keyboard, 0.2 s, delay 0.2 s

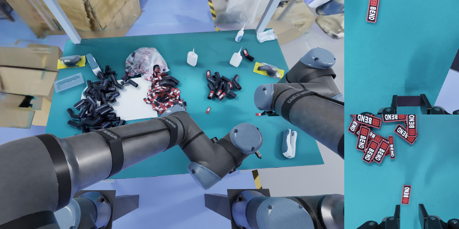R 401 711 320, -7 99 -8, 15 -7 -99, 28. L 182 726 115, 0 100 0, 43 0 -90, 33. Camera 761, 0 92 39, 100 0 0

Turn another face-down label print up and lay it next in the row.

R> a26 r27 s7 k4 q13 j13 z7 L> a2 r27 w11 i8 q5 l8 x33
